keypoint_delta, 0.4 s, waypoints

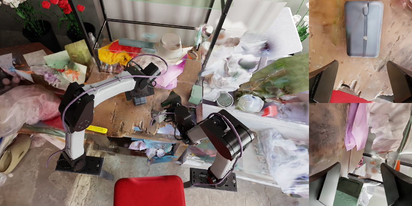R 109 786 448, -38 29 88, -11 -96 27, 72. L -63 777 458, -14 88 45, 96 1 28, 86. Camera 864, 2 88 47, 100 -2 0

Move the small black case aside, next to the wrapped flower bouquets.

R500500500501504499499496501 L498541522504500500496499497
